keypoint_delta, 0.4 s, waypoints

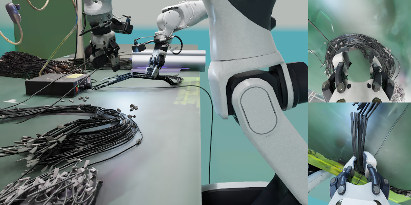R -5 232 1631, -28 94 -20, -39 8 92, 17. L -142 141 1200, 11 95 29, 80 9 -59, 53. Camera 292, 0 21 98, 100 0 0

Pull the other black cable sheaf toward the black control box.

R502513424492493491494489453 L512507542504501491500502500
